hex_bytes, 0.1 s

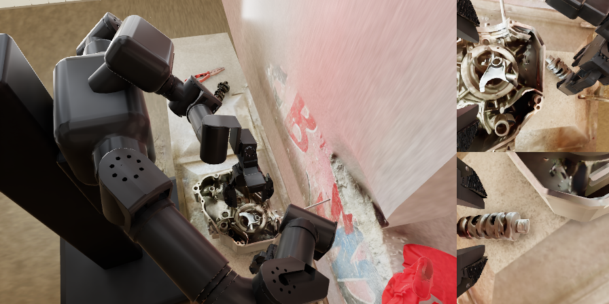R 118 1016 221, -17 98 -12, 90 11 -42, 51. L 69 915 418, 9 93 -36, -97 1 -23, 82. Camera 1048, 0 82 57, 100 0 0

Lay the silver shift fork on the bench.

8008008008008008005D58017FD883800800800000
